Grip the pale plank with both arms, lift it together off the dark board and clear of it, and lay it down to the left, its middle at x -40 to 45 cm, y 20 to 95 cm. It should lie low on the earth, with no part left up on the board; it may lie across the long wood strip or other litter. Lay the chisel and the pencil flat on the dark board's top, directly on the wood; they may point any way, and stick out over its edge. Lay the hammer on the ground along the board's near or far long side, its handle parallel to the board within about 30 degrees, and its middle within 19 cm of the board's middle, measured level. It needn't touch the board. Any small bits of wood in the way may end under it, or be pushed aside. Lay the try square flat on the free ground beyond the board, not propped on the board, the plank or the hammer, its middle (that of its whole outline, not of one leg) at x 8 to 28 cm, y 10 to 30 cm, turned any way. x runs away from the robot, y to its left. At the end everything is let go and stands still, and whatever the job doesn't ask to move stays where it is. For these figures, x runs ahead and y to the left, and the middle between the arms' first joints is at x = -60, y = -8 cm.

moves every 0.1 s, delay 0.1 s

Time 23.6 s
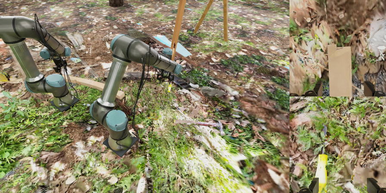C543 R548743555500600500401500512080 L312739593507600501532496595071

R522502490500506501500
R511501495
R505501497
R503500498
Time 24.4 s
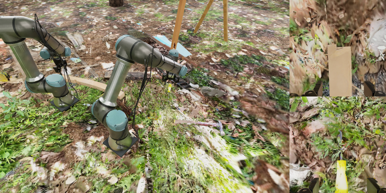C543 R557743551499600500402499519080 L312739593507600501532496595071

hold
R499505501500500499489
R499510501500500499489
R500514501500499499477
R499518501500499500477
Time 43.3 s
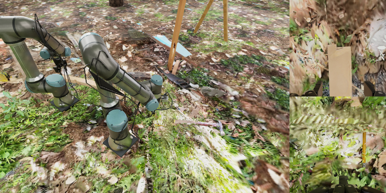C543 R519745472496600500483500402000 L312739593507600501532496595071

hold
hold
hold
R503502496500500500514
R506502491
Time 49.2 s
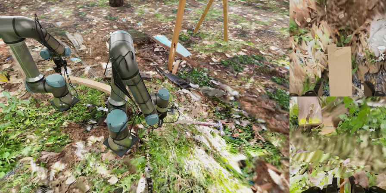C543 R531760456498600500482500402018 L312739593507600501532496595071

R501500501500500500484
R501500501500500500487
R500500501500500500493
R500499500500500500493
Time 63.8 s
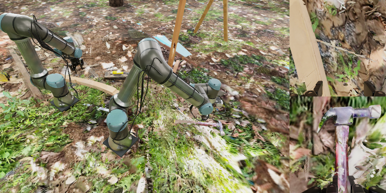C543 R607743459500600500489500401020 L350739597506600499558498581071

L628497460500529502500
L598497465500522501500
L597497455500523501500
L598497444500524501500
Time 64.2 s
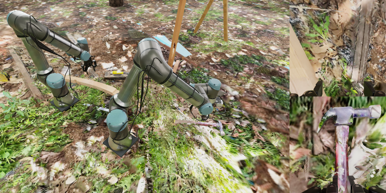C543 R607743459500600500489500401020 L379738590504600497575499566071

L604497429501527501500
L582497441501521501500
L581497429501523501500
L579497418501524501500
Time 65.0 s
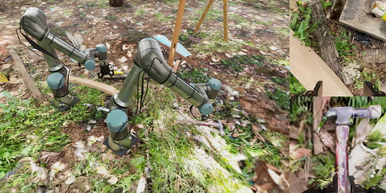C543 R607743459500600500489500401020 L421737557501600498595500532071

L548497390501525501500
L542497381501527500500
L533497377501527500500
L523497378501526500500
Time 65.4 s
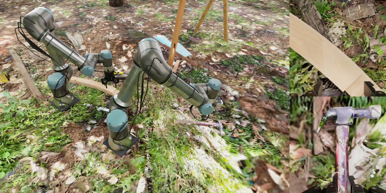C543 R607743459500600500489500401020 L433736532500600498599500512071

L513497383501525500500
L504497390501523500500
L497497399501522500500
L492497409501519500500
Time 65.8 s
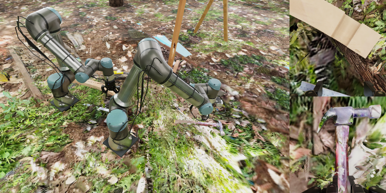C543 R607743459500600500489500401020 L438736504499600499600500491071

L490497421501517500500
L489498435501514500500
L489498449500511500500
L492499464500508499500
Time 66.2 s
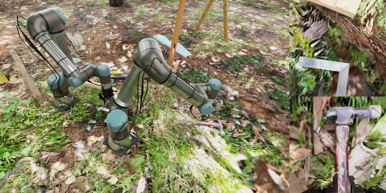C543 R607743459500600500489500401020 L436735484499600500597501476071

L494499477500505499500
L497499487
L498500493
L499500497
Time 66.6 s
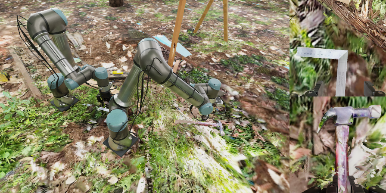C543 R607743459500600500489500401020 L434735477500600500596500471071

hold
hold
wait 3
R500503500500500500507 L501505501500500500495
R500507500500500500507 L501511501500501501495
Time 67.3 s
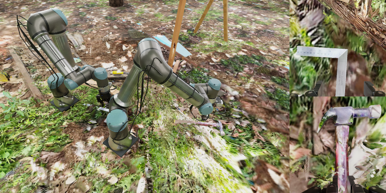C543 R607743459500600500489500401020 L434735477500600500596500471071

R500510500500501500513 L501516502500501501490
R499513500500501500513 L501520503500502501490
R499515499500501500516 L501522503500502500489
R498516499500500500513 L501523503500502500490
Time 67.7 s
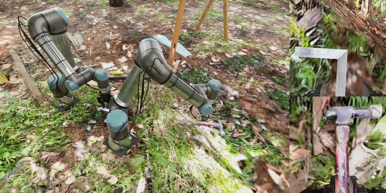C543 R607745459500600500488500401028 L435738477500600500595500470064

R498516499500500500516 L501523503500502500490
R498516499500500500513 L501523503500502500490
R499516499500500500516 L501523503500502500490
R499516499500501500513 L501523503500502500490
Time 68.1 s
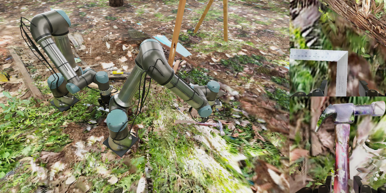C543 R607748459500600500488500401042 L435743478500600500595500468054

R499516499500501500510 L501523503500502500489
R499516499500501501508 L501523503500502501490
R499516499 L501523503500502501493
R499516499 L501524502500501501494
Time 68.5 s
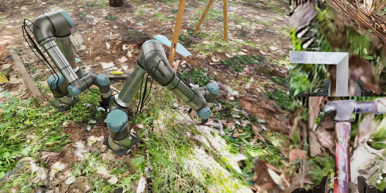C543 R607751459500600500488500401053 L435749478500600500594500467043

R499516499 L501524501
R499516499 L500524501
R499514499 L500520501
R499512499 L500515501
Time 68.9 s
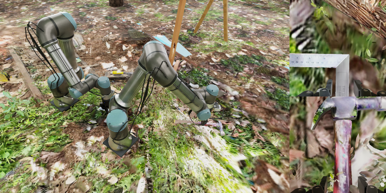C543 R607755459500600500488500401054 L436754478500600500594500466040

R499510499 L500511501
R499508499 L499508500
R499506499 L499505500
R499505499 L499504500
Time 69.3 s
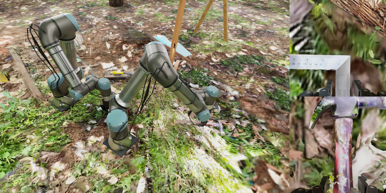C543 R607757459500600500488500401054 L436757479500600500594500466040

R499503499500500500487 L499502500500500500490
R499503499500500500487 L500502500500500500490
R500502499500500500460 L500501500500500500460
R500502499500500500460 L500501500500500500460
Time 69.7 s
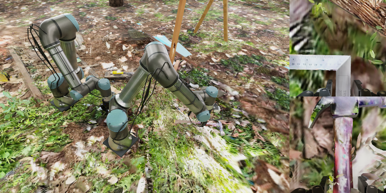C543 R607758459500600500488500401050 L436758479500600500594500466035

R500501500500500500460 L500501500500500500469
R500500500500500500460 L500500500500500500471
R500499500500500500464 L500500500500500500475
R500499500500500500464 L500500500500500500475
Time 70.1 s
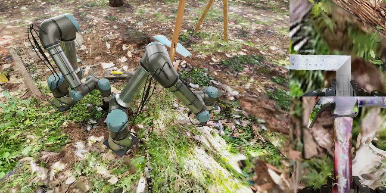C543 R607758459500600500488500401036 L436758479500600500594500466025

R500493500500500500464 L500494500500500500475
R500488500 L500489500
R500482500 L500483500
R501477500 L500479500
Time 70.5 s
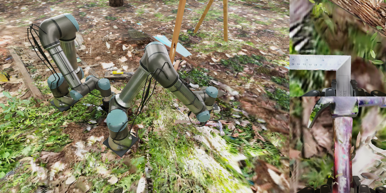C543 R606758458499600500488500401036 L435757479500600500594500466025

R502474500 L501477500
R502473500 L501476500
R502472500 L501476499
R502472500 L501475499
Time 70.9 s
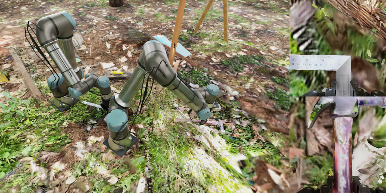C543 R606753458499600500488500401036 L435752479500600500594500466025

R503472500 L501475499
R503472500 L501475500
R502478501 L500480500
R502483501 L500484500
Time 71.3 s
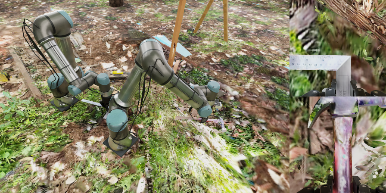C543 R606747458499600500488500401036 L435747479500600500594500466025

R502489501 L500489500
R502492501 L501491500
R502494501 L501493499
R502495500 L501494499
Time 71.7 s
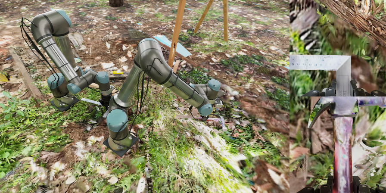C543 R606744458499600500488500401036 L435744479500600500594500466025

R502496500 L501494499
R501498500 L501494500
L501494500
L501494500
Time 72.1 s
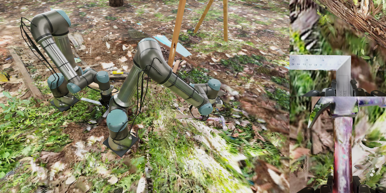C543 R607743458500600500488500401036 L435743479500600500594500466025

L501494500
L501495500
L501496500
L501497500
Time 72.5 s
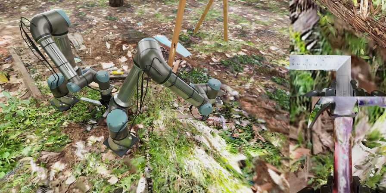C543 R607743458500600500488500401036 L435742479500600500594500466025

L500498500
L500498500
hold
L503499500
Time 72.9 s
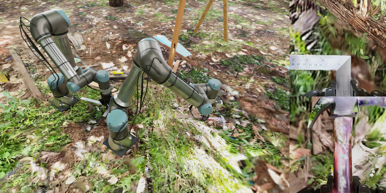C543 R607743458500600500488500401036 L435741479500600500594500466025

L511497502500498500490
L523494505500496500490
L538491510501493500490
L555488516501490500490
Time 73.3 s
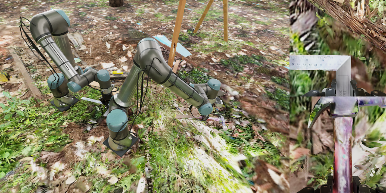C543 R607743458500600500488500401036 L438740479500600500595500467025

L571485526501487500490
L586482538500484500490
L599481553500481500490
L608480571500479501490
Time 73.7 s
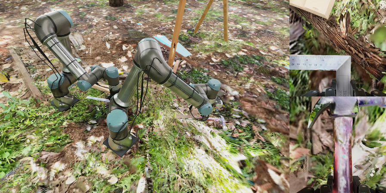C543 R607743458500600500488500401036 L454736485500600500597500477025

L585485560500483501490
L588486576500482501490
L589487595500480500490
L570490580500484500490
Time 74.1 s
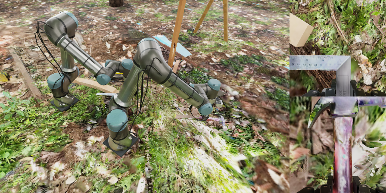C543 R607743458500600500488500401036 L477732501500600500600500493025

L574490603500481500490
L573491625500479500490
L557494605500483500490
L555495629500481501490
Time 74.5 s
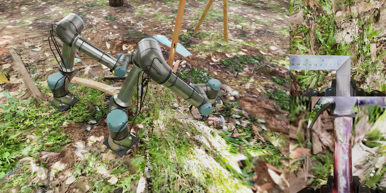C543 R607743458500600500488500401036 L495729525500600500600500509025

L537498598500486501490
L535498624500483501490
L529499649500480500490
L521501625500484500490
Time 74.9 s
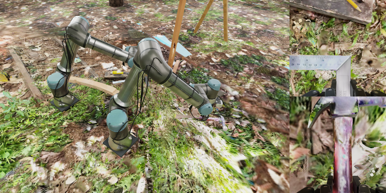C543 R607743458500600500488500401036 L506727552500600500597500523025

L511502647500481500490
L504503610500487500490
L494504631500484500490
L482506649500482501490
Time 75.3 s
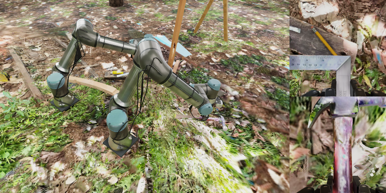C543 R607743458500600500488500401036 L510726585500600500593500537025

L482506623500485501490
L470508636500483501490
L475507599500488500490
L464508611500487500490
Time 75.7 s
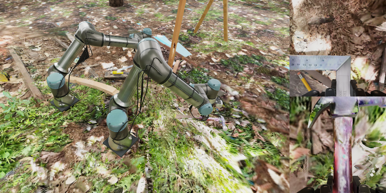C543 R607743458500600500488500401036 L506727617500600500587500549025

L453510618500486500490
L460509595500488500490
L452510599500488500490
L448510594499488500490
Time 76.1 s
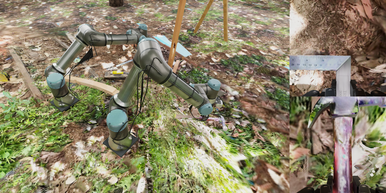C543 R607743458500600500488500401036 L496728643500600500581500558025

L446510589499488501490
L449510578499490501490
L460509558500492501490
L473507537500495500490
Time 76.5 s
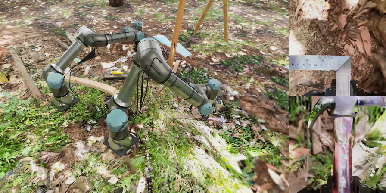C543 R607743458500600500488500401036 L484729664500600500575500566025

L484506521500497500490
L492505511
L496505505
L498504502
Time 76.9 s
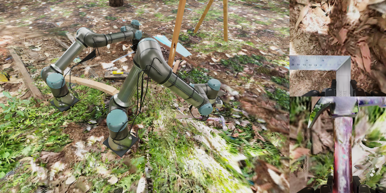C543 R607743458500600500488500401036 L479730671500600500573500568025

L499504501
L500504500
L500503500
hold
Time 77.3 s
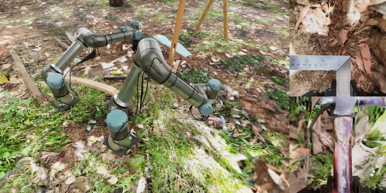C543 R607743458500600500488500401036 L478731671500600500573500568025

hold
hold
R498500506
R493500523
R483500550
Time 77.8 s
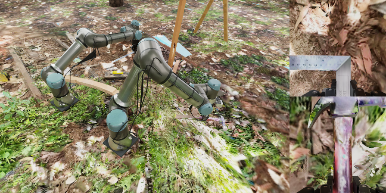C543 R606743459500600500488500401036 L478731671500600500573500568025

R469500581500498500490
R451500611
R456501594
R439501612500498500490
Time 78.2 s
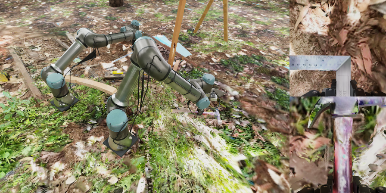C543 R600743475500600500488500401036 L478731671500600500573500568025

R419502626500497500490
R430502603
R407502618
R428502586
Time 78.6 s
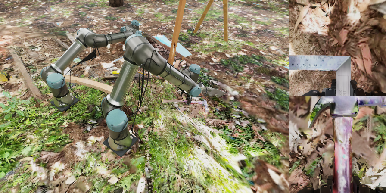C543 R584743503500600500490500400036 L478731671500600500573500568025

R402502600500498501490
R423502574
R394502589
R416502566
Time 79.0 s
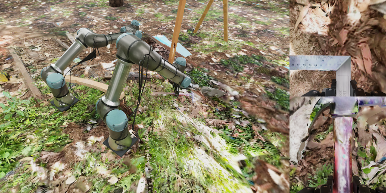C543 R564743525500600500492500400036 L478731671500600500573500568025

R386502578500498501490
R411502557
R383502565500497501490
R409502547
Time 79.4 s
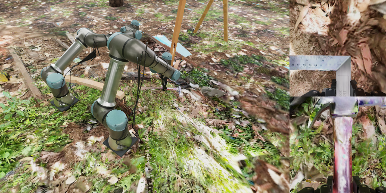C543 R540743542499600500493500400036 L478731671500600500573500568025

R385502551
R368502548500498500490
R391502537
R383502533500498500490
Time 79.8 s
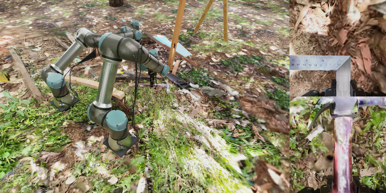C543 R513743554499600500495500400036 L478731671500600500573500568025

R388503525
R396503519
R415503512499498500490
R442503507
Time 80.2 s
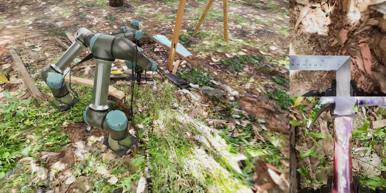C543 R487743561499600501496501400036 L478731671500600500573500568025

R466502503
R482502501
R491501500
R496502499
